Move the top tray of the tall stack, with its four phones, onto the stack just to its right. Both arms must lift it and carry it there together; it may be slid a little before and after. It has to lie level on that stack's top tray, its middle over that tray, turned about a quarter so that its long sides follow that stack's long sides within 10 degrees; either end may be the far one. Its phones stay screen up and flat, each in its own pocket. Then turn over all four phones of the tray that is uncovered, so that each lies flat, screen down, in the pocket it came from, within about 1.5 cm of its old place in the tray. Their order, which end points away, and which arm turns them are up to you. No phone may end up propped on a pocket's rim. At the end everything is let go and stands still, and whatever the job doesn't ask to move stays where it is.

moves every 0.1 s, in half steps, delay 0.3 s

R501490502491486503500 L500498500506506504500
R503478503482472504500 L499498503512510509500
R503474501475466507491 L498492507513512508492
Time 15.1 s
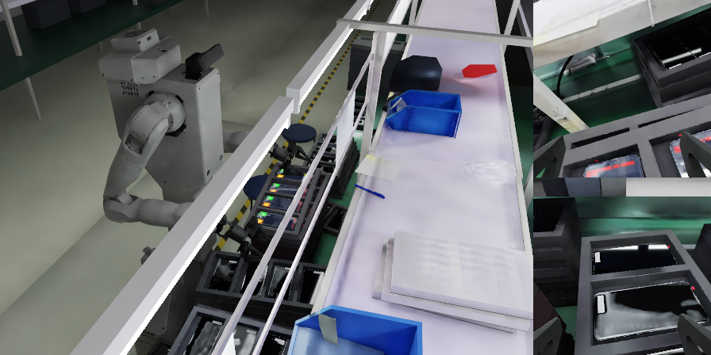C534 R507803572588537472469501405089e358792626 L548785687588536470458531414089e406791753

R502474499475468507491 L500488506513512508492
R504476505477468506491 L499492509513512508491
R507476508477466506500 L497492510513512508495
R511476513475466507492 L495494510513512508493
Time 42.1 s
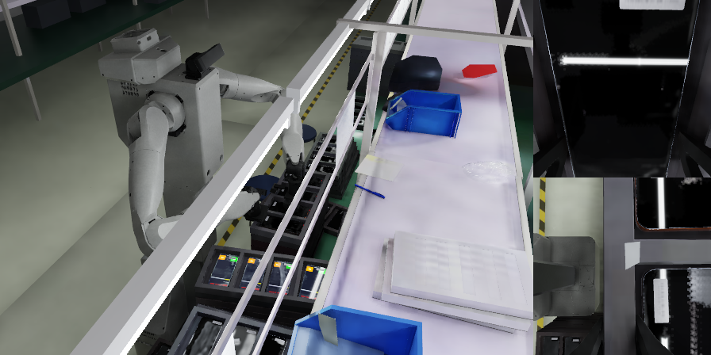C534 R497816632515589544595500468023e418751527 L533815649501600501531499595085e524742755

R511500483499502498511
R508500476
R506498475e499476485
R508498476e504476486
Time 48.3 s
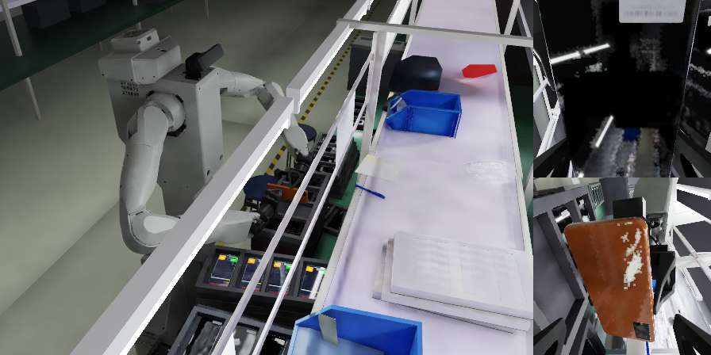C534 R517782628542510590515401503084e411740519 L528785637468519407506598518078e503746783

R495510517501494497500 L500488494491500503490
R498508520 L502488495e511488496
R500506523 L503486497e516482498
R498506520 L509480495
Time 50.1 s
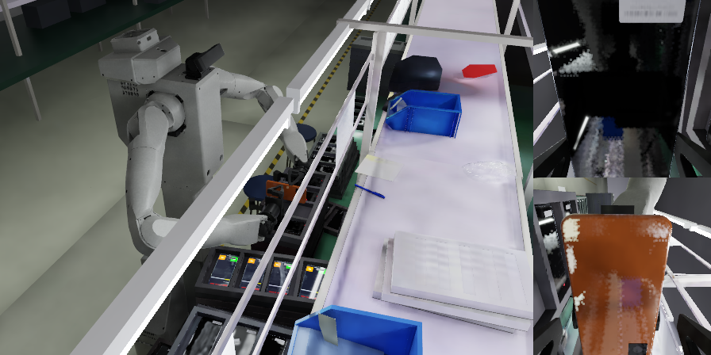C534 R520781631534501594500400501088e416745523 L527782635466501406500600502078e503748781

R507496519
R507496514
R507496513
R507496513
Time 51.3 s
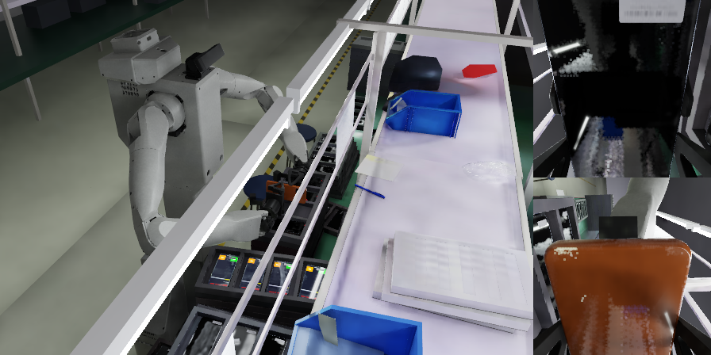C534 R520782639534500594502400500078e419749525 L527782635466502406500600502078e503748781

hold
hold
hold
hold
L499500498499500498514
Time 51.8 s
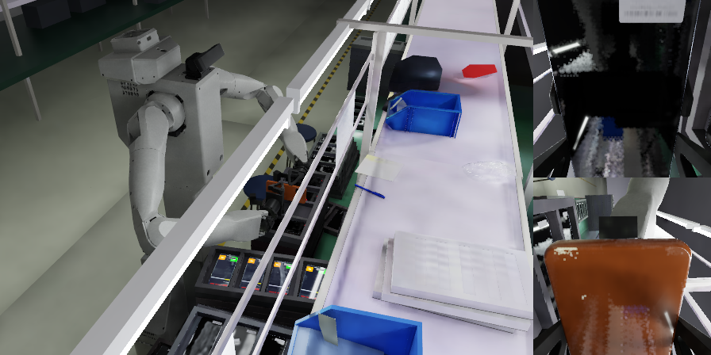C534 R520782639534500594502400500078e420749525 L527782635466501406499600502078e503748781

L499500498499500498513
L500500500500500500510
R499496498
hold
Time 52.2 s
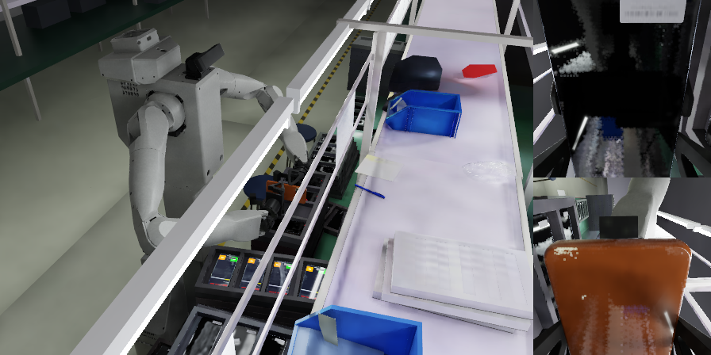C534 R520782639534501594502400501078e420749525 L527782635466501406500600501083e503748781

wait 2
R499498498 L503504509
R499498496 L507504519
R499502496494500502490 L511506538508500497500
R499508496487498505490 L517510555513500495500
R500510500475498509490 L519518567526498489500
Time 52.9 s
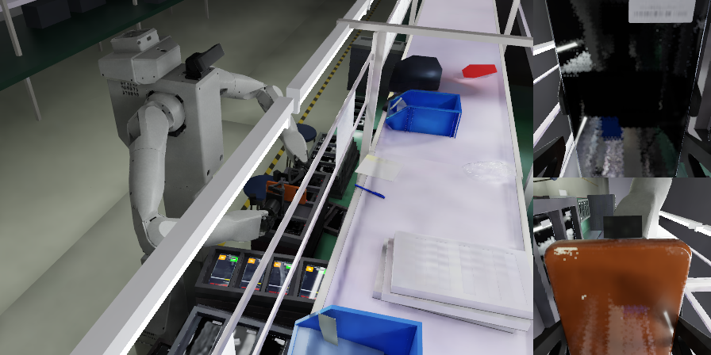C534 R520782639534501594503400500078e420748525 L527781635467501406500600501089e503748782

R505504507470498511490 L517524566535498485500
R507494514467498509490 L511520566538500487500e496436544
R510494516467498509490 L513522566538500487500e496438537
R507498519468496511490 L515520567540500486496
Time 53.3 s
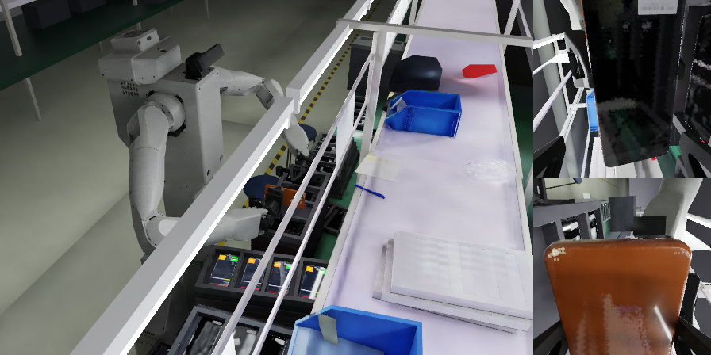C534 R519788639532517593509402515078e420746524 L531783645468514406504599513089e502742787

R505500521466494512490 L517516566540500486500
R508498523466496512490 L514518565540500486500
R509496525468496511490e550496514 L512522564538500487500
R509496525468496511490e555500519 L507524563538500487500
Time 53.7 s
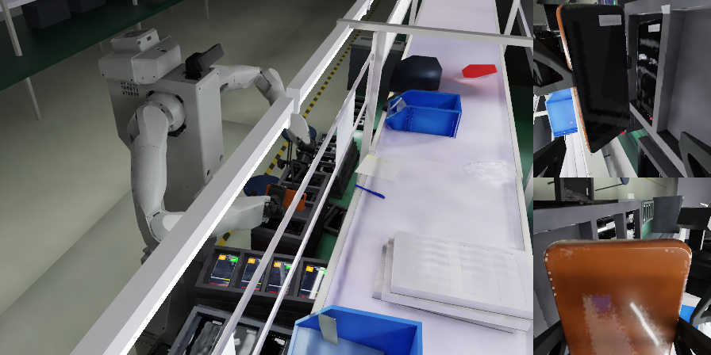C534 R519791640527545585519411541078e426742523 L533788657470542414513591540087e500731795

R507502525468496511490 L510522564538500487500
R505502526466494512490 L510520564538500487495
R509500525466494512490 L512520564538500487495
R511498526465496510490 L510522564538500489500
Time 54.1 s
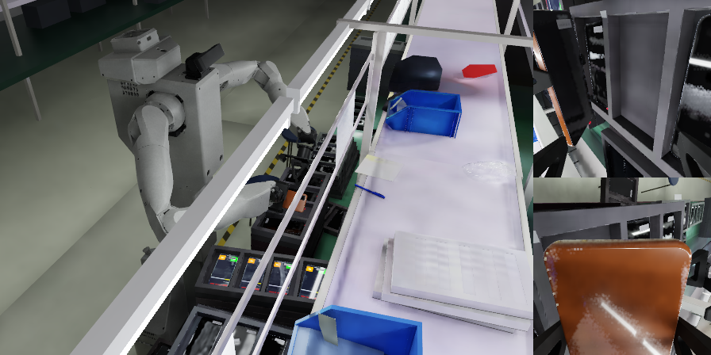C534 R520794643519568571527427563078e436741526 L536792669476566429521575563085e498724799

R512500523465496510490 L509520562538500489500
R509502525466496512490 L509520562538500487500
R509504525466496512490e572506553 L509520562538500487500
R511504524466494512490e570510560 L510522564538500487500
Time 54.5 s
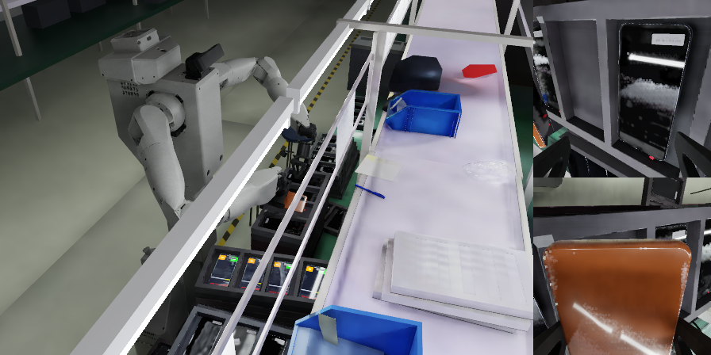C534 R520797645509586550532450580078e449739532 L538796682483585450527552581081e497720801

R507506525469496513490 L511520560536500487500
R504504522481496507490 L506512536521500493500
R508498516482496504490 L504512528517500494494
R506500506481498507490e530510536 L504514535521498493494
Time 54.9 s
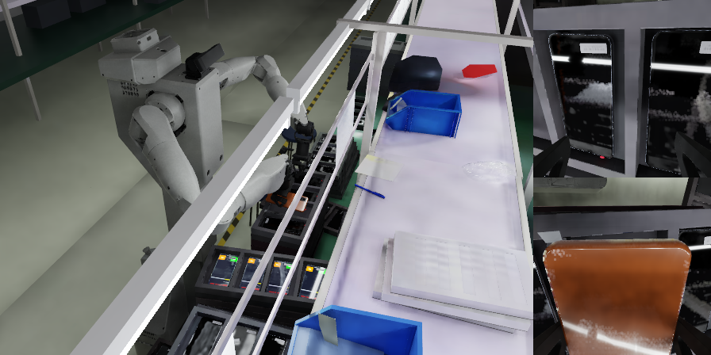C534 R521800648499596527533475591078e463739541 L541800695491597476532526591081e497719802

R510502505479500507490e528510539 L504516535521500495500
R506500517489500504490 L502512525516500497500
R501506515491498503490 L504512518511500496500
R502508506492498503490 L504514511509500497500
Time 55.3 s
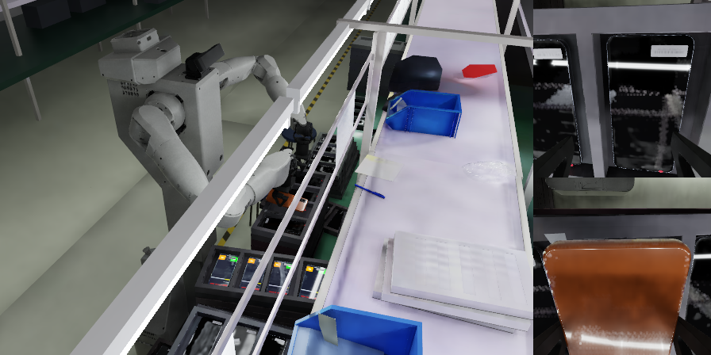C534 R522801649493599512533491594078e470739549 L542802702497599490532511594075e497718802

R504508501492500503490 L504516511509500497500
R506504500492500503490 L504516511508500497500
R506502500494500502490 L503512509506502498500
R506502504 L503514508
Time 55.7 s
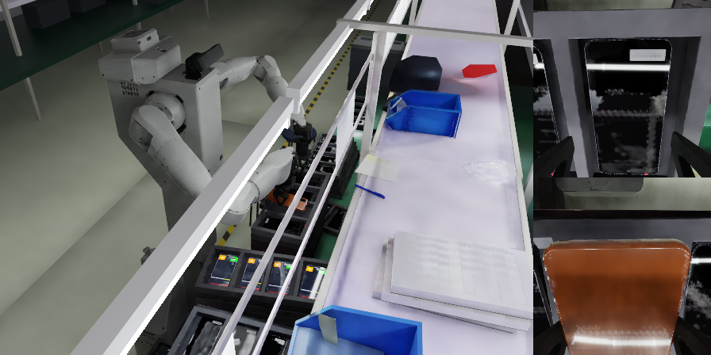C534 R521803652490599506532497595078e474741554 L543804705499600497532504595075e498719801

R506504500 L503518503
R506502498 L501516502e511496494
R504500499 L499510503e507494495
L505500502
